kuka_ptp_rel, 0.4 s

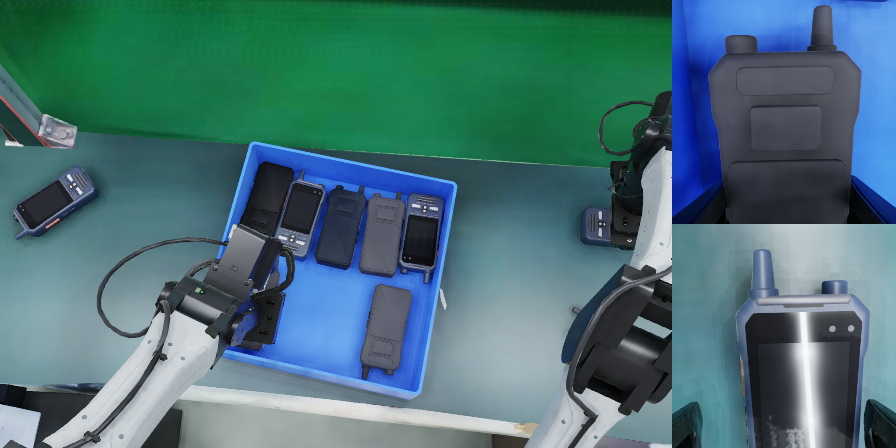R joints -22 138 120 -68 12 72, 435 -427 34, -2 -22 -98, -100 8 0, 79. L joints -22 87 50 -41 -3 -12, 273 106 45, 23 -4 -97, -17 -99 0, 54. Camera 99 -20 949, 32 2 -95, 5 -100 0

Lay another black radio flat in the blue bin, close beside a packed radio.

R: PTP_REL {A1 -0.03, A2 0.22, A3 0.07, A4 0.09, A5 0.00, A6 -0.03}
R: GRIP(80.0)
L: PTP_REL {A1 0.04, A2 0.22, A3 -0.25, A4 0.45, A5 0.05, A6 -0.14}
L: GRIP(37.7)
